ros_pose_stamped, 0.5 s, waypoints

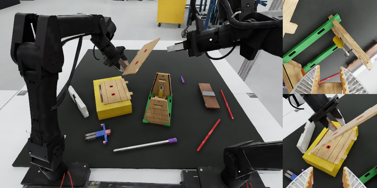R 267 -89 355, 49 76 -43, 75 -62 -24, 27. L 408 90 193, 13 -55 -83, 73 -52 45, 20. Camera -208 -4 563, 76 3 -65, 4 -100 0
right_pose: {position: {x: 0.2669, y: -0.0893, z: 0.3550}, orientation: {x: -0.790, y: -0.302, z: -0.430, w: 0.316}}
right_gripper: {position: 0.0268}
left_pose: {position: {x: 0.4076, y: 0.0900, z: 0.1929}, orientation: {x: 0.869, y: 0.397, z: -0.059, w: 0.288}}
left_gripper: {position: 0.0195}

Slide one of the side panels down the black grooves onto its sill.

right_pose: {position: {x: 0.2741, y: -0.0803, z: 0.3593}, orientation: {x: -0.813, y: -0.097, z: -0.500, w: 0.283}}
right_gripper: {position: 0.0276}
left_pose: {position: {x: 0.3824, y: 0.0418, z: 0.2116}, orientation: {x: 0.818, y: 0.429, z: -0.119, w: 0.364}}
left_gripper: {position: 0.0000}
